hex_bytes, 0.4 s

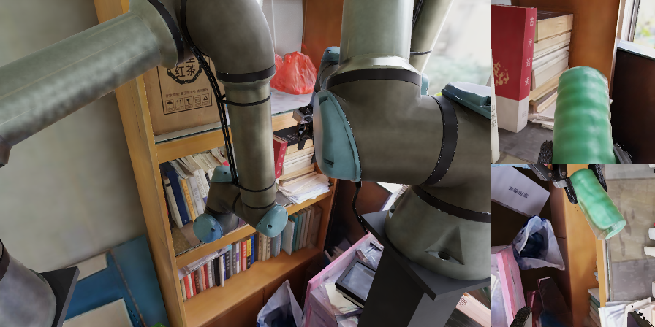R 199 409 787, -12 98 16, -47 -20 86, 67. L 63 582 769, 53 31 79, 84 -6 -54, 41. Camera 967, 0 49 87, 100 0 0

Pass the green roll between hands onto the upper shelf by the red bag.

7D580F8189B87DD74A287A70AF79924B6BED8B2FB1
